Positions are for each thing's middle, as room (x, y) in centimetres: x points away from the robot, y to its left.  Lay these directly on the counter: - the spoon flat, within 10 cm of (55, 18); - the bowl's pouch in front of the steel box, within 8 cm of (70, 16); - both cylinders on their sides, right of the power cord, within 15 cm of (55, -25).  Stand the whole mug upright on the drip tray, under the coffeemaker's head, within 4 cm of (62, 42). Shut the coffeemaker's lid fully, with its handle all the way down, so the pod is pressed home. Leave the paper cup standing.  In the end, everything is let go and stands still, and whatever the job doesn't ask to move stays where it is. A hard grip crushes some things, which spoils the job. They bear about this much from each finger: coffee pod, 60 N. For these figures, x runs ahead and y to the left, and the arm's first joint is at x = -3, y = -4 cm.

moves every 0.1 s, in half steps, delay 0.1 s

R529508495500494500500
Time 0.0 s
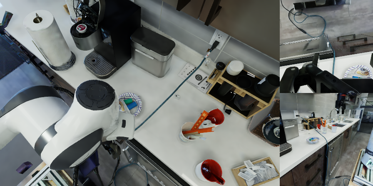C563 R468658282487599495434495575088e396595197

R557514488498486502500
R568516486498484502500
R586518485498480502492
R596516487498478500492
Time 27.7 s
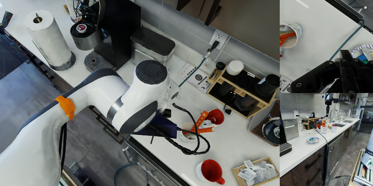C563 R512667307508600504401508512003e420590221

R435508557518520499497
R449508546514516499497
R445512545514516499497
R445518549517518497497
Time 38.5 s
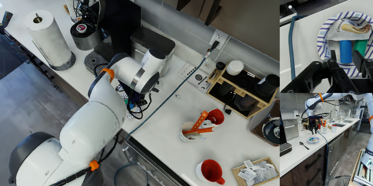C563 R491713344472595484452501587036e453611256

R507514516
R505512515
R505512515
R504512513
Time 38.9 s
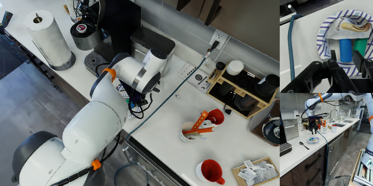C563 R491714344471594484452501588036e454612256

R502510511
R501504508
R499500506
R498496502
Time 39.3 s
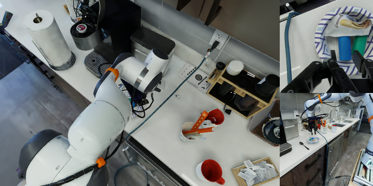C563 R492716346470594483452500588036e456614258

R496494499
R496496497
R496496497
R497498495
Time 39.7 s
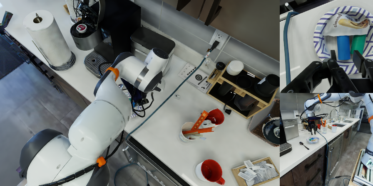C563 R492715347470594483452500588036e456615258

R499498496
R499498496
R499498496
R499498496
R499498496
R499498496
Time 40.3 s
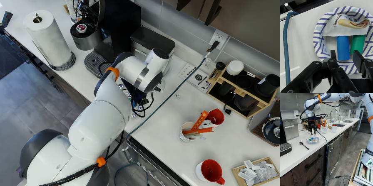C563 R492715347469594484452499588036e456615258

R499500496
R497500495
R497502495
R498502498
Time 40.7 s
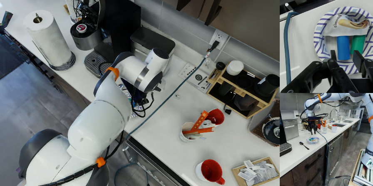C563 R492715346469594484452499588036e456614258

hold
hold
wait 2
R492526501
R486548501500504498500
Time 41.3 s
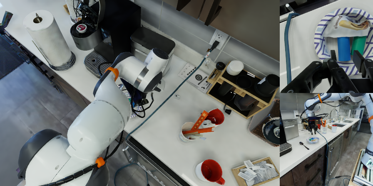C563 R492715346469594483452500588036e456614258

R486550501
R486554501
R487550504
R489546506
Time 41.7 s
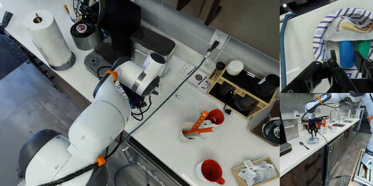C563 R489722345469594483452500588036e456614258

R489542506
R492536509
R494532511
R494530509
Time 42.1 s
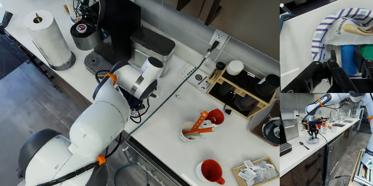C563 R488726344469594483452500588036e456614258

R493536507
R493538505
R494540501
R496542499
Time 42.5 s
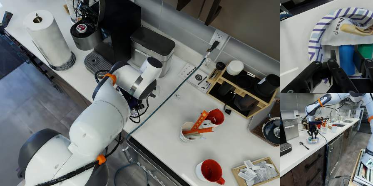C563 R487727345469594484452499588036e455614258

R498536500
R501526506
R504516513
R503512515
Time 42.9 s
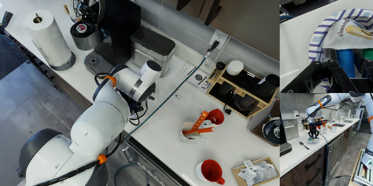C563 R486730343469594484452500588036e456615258

R503512515
R504512513
R504510511
R505506507
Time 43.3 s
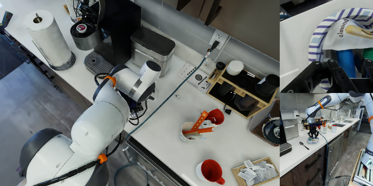C563 R486731344469594484453499588036e456615259

R505502505
R508498503
R506496503
R504498503
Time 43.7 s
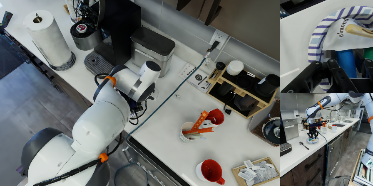C563 R486732344470594484454500589036e456616259

hold
hold
hold
R496498497
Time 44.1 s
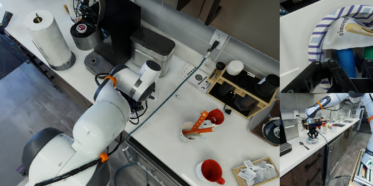C563 R487732345470594484453500588036e456616259

R496498497
R496498497
R496498497
R498498498
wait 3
R500500500500500500464
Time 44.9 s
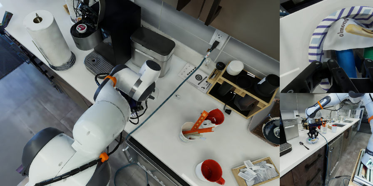C563 R487732345470594484453500588036e456616259

R500500500500500500464
R500500500500500500467
R500500498500500500471
R500500498500500500471
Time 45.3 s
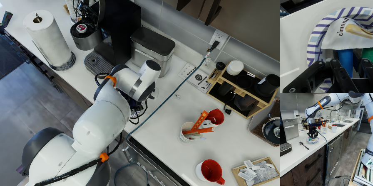C563 R487732345470594484453500588028e456616259

R500500498500500500471
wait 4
R504470501
R509440504
R517406497500496500490
R521382487500494500490
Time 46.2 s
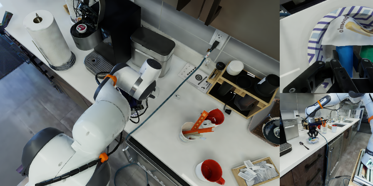C563 R487728345470594483453501588028e456615259

R532390469502478500490
R541408454504462501490
R553432440504452503490
R559450433504448503490
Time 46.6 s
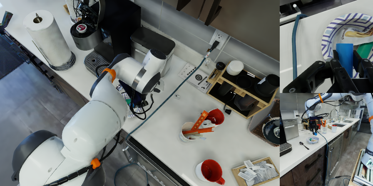C563 R493713341472594480445502583028e454612256

R543468451504460503490
R546478449504458503490
R548480446502452502490
R558486437502446502490
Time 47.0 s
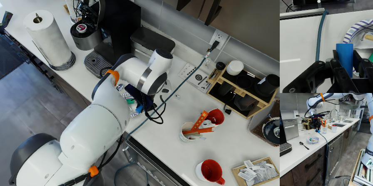C563 R501709333477594474429501570028e454611254

R563490430504444503490
R546492447504460503490
R544502445504458503490
R543514441502454500490
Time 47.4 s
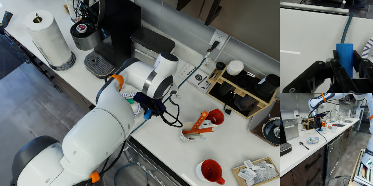C563 R510709325482594470415501552028e455610252

R546532435502446500490
R550546434504444501490
R533536451504458499490
R530544455506456499490
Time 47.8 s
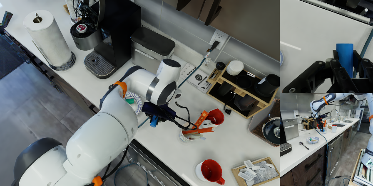C563 R518713316489593465405500532028e456610250

R530548459506454499490
R522538465504462499490
R518542469504470499490
R513542474504476499490
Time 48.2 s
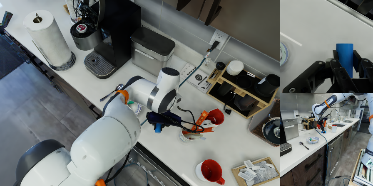C563 R523720311495593464401500514028e457610249

R512542480506480499490
R507542485506484501490
R506538491506488501490
R503534496504492501490
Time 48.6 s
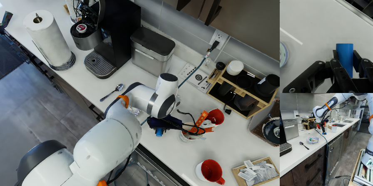C563 R524725309497593464400500508028e458610249

R502530498504492499490
R502528500504494499490
R502528500506494499490
R502528500506494499490
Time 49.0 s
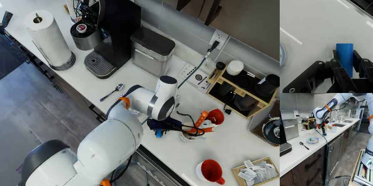C563 R524729308497593464400499506028e459612249

R502526500504496499490
R502518500504496499490
R502512500504496499490
R504508503504496499514
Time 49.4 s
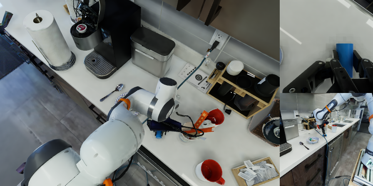C563 R524732308497593464400499506028e460612249

R504506503504496499513
R504506503504496499513
R502506500504496499507
R498504498
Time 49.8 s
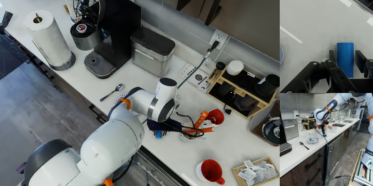C563 R525732308498594465400500506042e460612249

R496502497
R496498497
R496494497
R498492500
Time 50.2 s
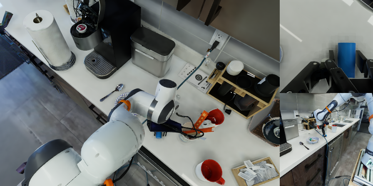C563 R525734308498594466400499504042e460612249

R498492500
R498496500
hold
hold
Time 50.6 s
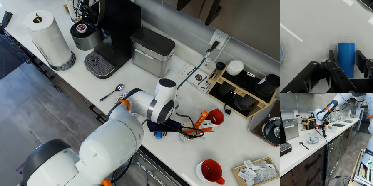C563 R525732308499594466400500504042e460612249

hold
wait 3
R500464502
R500428500
R514388488506490503500
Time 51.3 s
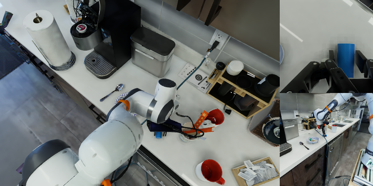C563 R525731308499594466400500504042e459611248

R525360474511480506500
R544354457516472511500
R558360439518468511500
R565396432518468513500
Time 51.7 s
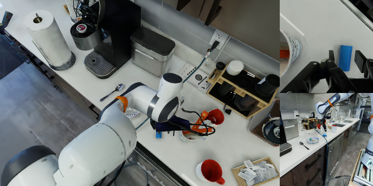C563 R530713306501596472400499493042e453605243

R565430432516468513500
R557458441514470513500
R560478446514472513500
R566486451516472511500
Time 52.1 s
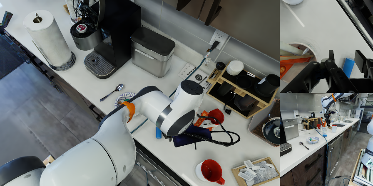C563 R540701294501598479403496477042e449601237

R574490452519470509500
R580492449521470510500
R582496450519472509500
R586500450519474509500
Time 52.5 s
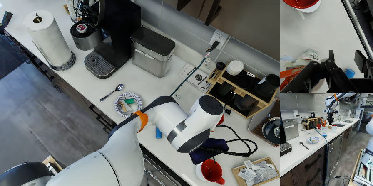C563 R549699285499599487408494462042e451601233

R568506471515480509500
R570508474517480509500
R574510473517478509500
R582508462519476509500
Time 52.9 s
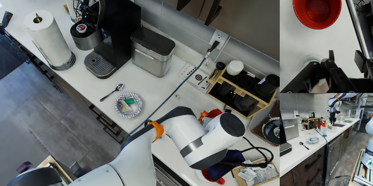C563 R558698277497600493413494452042e455602230

R568508470515482509500
R571508466516480511500
R571508464518474513500
R574508460520472514500
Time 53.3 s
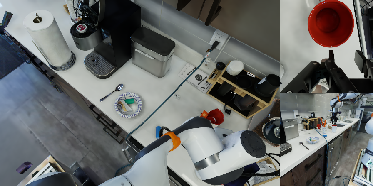C563 R567699270496600498419496442042e461606228

R581510454518474513500
R584514452518478511500
R578516459516480511500
R566516471514484511500
